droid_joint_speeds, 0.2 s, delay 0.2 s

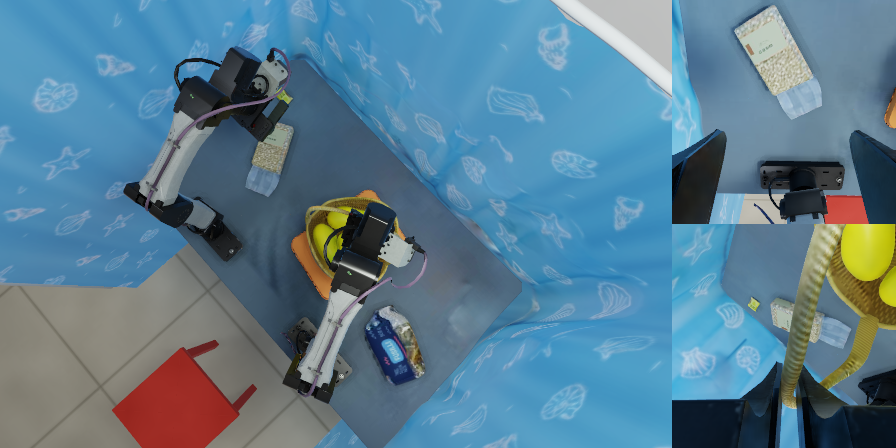R joints 25 84 100 -74 -4 89, 288 -46 312, 45 28 -84, -76 -38 -53, 9. L joints 11 86 111 -87 5 9, 279 278 317, 47 1 -88, 2 -100 0, 87. Camera 137 -149 1356, 10 11 -99, 74 -67 0

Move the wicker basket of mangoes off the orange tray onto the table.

[0.03, -0.04, -0.03, 0.04, 0.05, 0.03, 1.00, 0.00, 0.00, 0.00, 0.00, 0.00, 0.00, 0.00]
